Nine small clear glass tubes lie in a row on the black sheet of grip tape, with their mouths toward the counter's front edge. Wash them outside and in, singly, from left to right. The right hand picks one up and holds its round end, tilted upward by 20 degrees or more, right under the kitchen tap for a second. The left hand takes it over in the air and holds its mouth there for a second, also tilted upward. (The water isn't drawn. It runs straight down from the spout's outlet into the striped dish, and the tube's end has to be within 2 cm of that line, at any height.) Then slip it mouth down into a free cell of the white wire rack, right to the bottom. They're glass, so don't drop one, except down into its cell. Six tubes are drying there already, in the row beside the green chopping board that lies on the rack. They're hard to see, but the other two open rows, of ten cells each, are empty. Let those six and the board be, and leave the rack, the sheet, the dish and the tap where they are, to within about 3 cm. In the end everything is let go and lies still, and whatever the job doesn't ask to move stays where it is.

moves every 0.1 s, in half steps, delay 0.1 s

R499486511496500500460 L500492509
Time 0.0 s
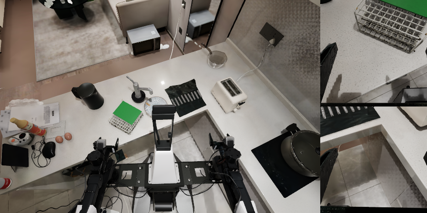C563 R594720315502534594600504497101 L429725314502539592600502497101

R500470521493502501460 L499480518503500499500
R501458539488502500460 L499472527504500500500
R502454551483502498460 L500464534
R500460562480502498464 L500464538504500500500
R502464567480502498479 L499464540504500500500
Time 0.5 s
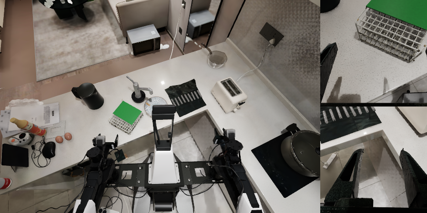C563 R593712322501540592600504498036 L428720319502536593600502497101

R504476573479504500493 L499468540504500500500
R502480576481502501500 L499468543504500500500
R501490578482502499500 L500472546504500500500
R499496577482502499500 L500472546504500500500
R490504577481498501500 L497476546504500500500
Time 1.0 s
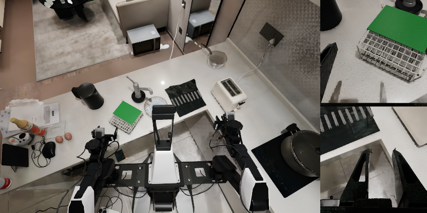C563 R593705339502551586600502496025 L428712329502532595600502497101

R492508578482498499500 L499476547504500500500
R486514579482494499500 L498480549504500500500
R481518576484494500500 L500480550
R474524572485492499500 L503484549504502500500
R467528569485490499500 L507484549505504498500
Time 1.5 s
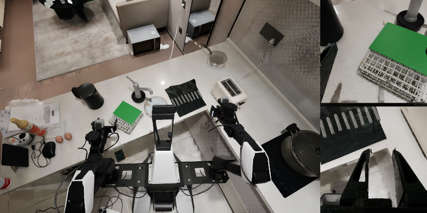C563 R590706356498561579600502501025 L428707340502528596600503497101

R461530563487488500500 L517490548504510497500
R458532561487488500500 L524490547505514498500
R455536557488488498500 L531492544505516498500
R453536557488488498500 L534494542504520497500
R452540551488488498500 L540494540504522497500
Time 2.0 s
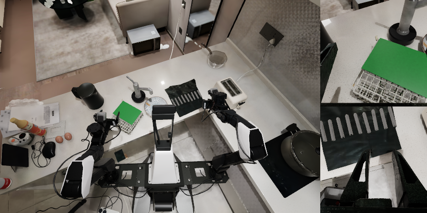C563 R580712370490568573599502511025 L433704350512523597599501488101

R451540548489488496500 L536496538505520498500
R448544545489488496500 L542498536505522496500
R445544543490488497500 L540500535504520497500
R445546538490488497500 L539500533505520498500
R443548533490490497500 L538500530506520497500
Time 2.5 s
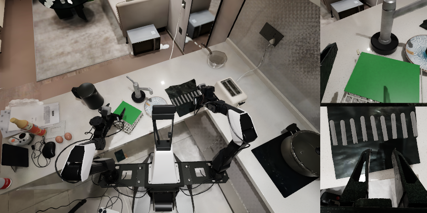C563 R567720380484573566597502522025 L442703359529519594596500471101

R443550530490490497500 L534504525504516497500
R442550527490488497500 L531504522504516497500
R441550525491488495500 L529502518504514497500
R440550522491490495500 L525504516503512499500
R441550516493490496500 L525502513503512499500
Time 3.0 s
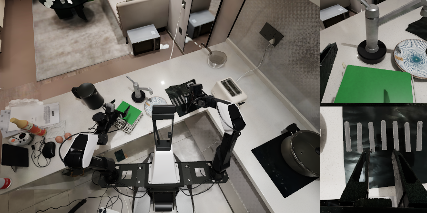C563 R553730387479577560595501532025 L449703363541515590591499459101

R445548513493490496500 L521502511503510499500
R454542509495492497500 L518502512504508500500
R461534508495494497500 L518502510503508499500
R469528506496494498500 L516502509503508499500
R474522506499496497500 L514500508503508499500
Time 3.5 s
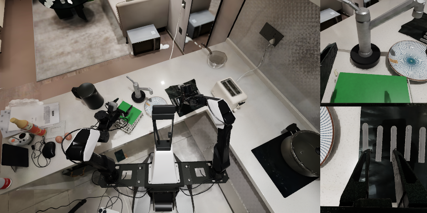C563 R542739389476580554592501539025 L453704366547513587588500452101

R479520505499498497500 L514502508503506499500
R481514506498498499500 L514502508503506499500
R485512506 L515502506503506499500
R486510504498498499500 L513502505503506499500
R492508502 L510500503
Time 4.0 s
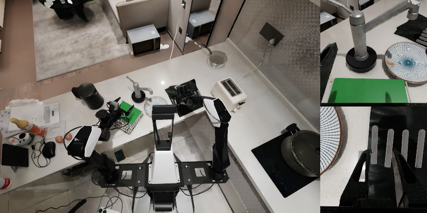C563 R537742389475581552591501542025 L455705367551511585586500449101

R494506503 L509500505
R492508502 L511500504503506499500
R487508502501498498500 L513500505503508499500
R487510502 L512504507
R494506503 L508502507
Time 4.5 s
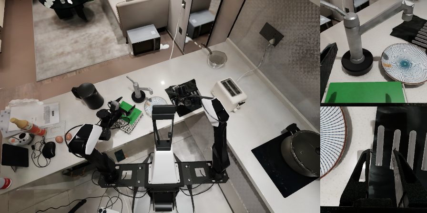C563 R534744389475582551590501544025 L457705367555510583584500445101

R500502504 L505500503
R502498505 L503498504
R502498505 L503498504
R502498505 L503498504
R502498505
R502498505
R503500504
R503500504
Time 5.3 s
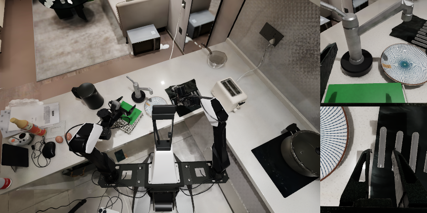C563 R534745389474582551590501544025 L458705368555509583583500445101

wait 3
R505516498
R507534495500504500500
R510544490
R510544490496504498500
R508536493
